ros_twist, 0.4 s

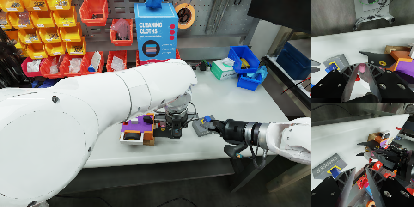R 450 -214 140, 62 53 -57, -2 74 67, 26. L 477 -111 114, 22 -13 -97, 17 98 -10, 13. Camera 96 17 658, 68 -8 -73, -12 -99 0

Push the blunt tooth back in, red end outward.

right_twist: {linear: {x: 0.000, y: 0.000, z: 0.000}, angular: {x: 0.00, y: 0.00, z: 0.00}}
right_gripper: {position: 0.026}
left_twist: {linear: {x: 0.024, y: -0.006, z: 0.002}, angular: {x: 0.00, y: 0.00, z: 0.00}}
left_gripper: {position: 0.000}
